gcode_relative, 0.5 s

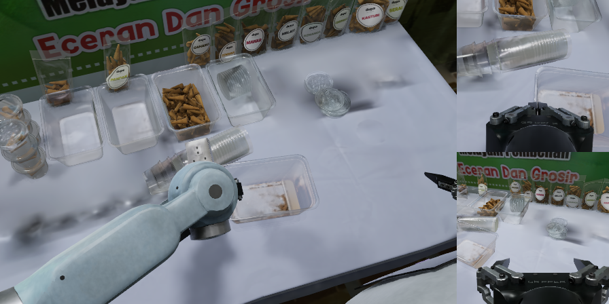R 303 -318 235, 78 24 -57, 28 -96 -1, 104. L 426 68 97, 39 -23 -89, -16 -97 19, 3. Camera 66 188 872, 50 -18 -85, -32 -95 1

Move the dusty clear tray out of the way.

T2 G91 G1 X-15.0 Y69.8 Z2.3 A0.3 B0.0 C3.3 S0.0
